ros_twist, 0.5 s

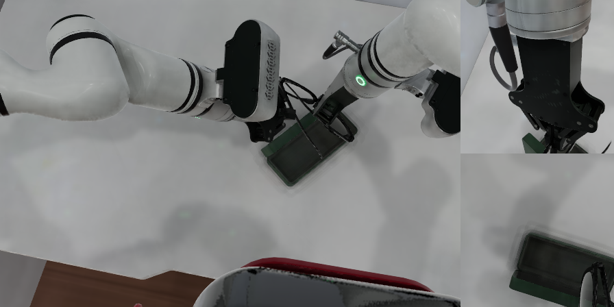R 413 -24 170, 16 21 -96, -92 38 -7, 4. L 382 26 183, 30 -59 -75, -95 -11 -30, 0. Camera 81 49 812, 34 6 -94, 18 -98 0

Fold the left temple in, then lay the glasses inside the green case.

right_twist: {linear: {x: 0.000, y: 0.000, z: 0.000}, angular: {x: 0.00, y: 0.00, z: 0.00}}
right_gripper: {position: 0.000}
left_twist: {linear: {x: 0.018, y: -0.019, z: -0.002}, angular: {x: 0.00, y: 0.00, z: 0.00}}
left_gripper: {position: 0.000}
